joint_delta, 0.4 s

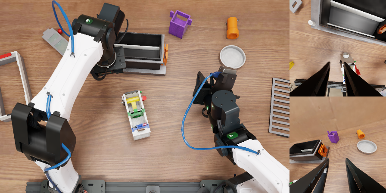R joints 22 68 20 25 15 23, 341 -161 144, 92 9 -38, -1 -97 -25, 40. L joints -19 108 98 -76 0 -28, 353 132 155, 6 -3 -100, 16 -99 4, 32. Camera 28 35 895, 31 -1 -95, 0 -100 1

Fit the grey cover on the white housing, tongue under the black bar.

R500500500500500500499 L561633682454501624501
